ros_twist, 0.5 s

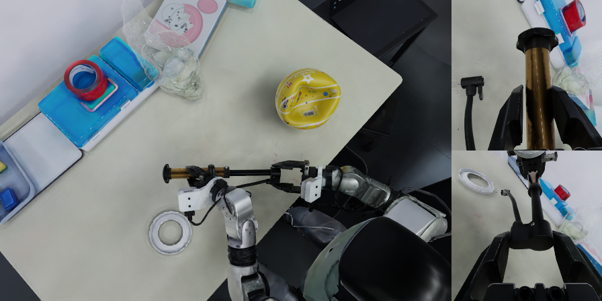R 241 -87 142, 79 57 -21, 57 -56 60, 47. L 399 61 153, 83 7 -55, 51 -51 69, 26. Camera 189 139 977, 21 -21 -95, -72 -70 -1

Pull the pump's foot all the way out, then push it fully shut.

right_twist: {linear: {x: -0.027, y: -0.026, z: 0.000}, angular: {x: 0.00, y: 0.00, z: 0.00}}
right_gripper: {position: 0.002}
left_twist: {linear: {x: -0.001, y: -0.003, z: 0.000}, angular: {x: -0.01, y: 0.00, z: -0.02}}
left_gripper: {position: 0.001}
